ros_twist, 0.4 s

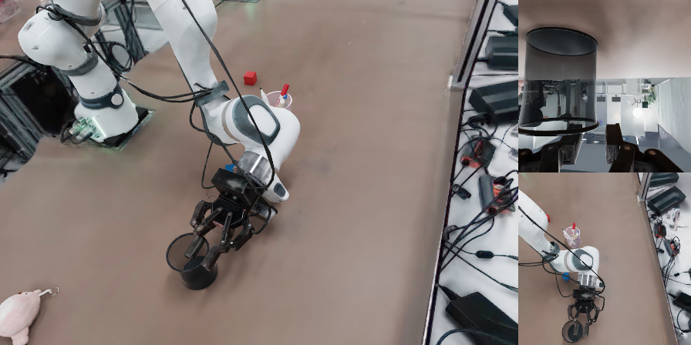R 558 -360 109, -16 -96 -23, 99 -16 -1, 26. Camera 878 -596 738, -35 57 -74, 91 41 -12

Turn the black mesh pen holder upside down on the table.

twist: {linear: {x: 0.002, y: -0.002, z: 0.001}, angular: {x: -0.01, y: -0.01, z: -0.01}}
gripper: {position: 0.000}
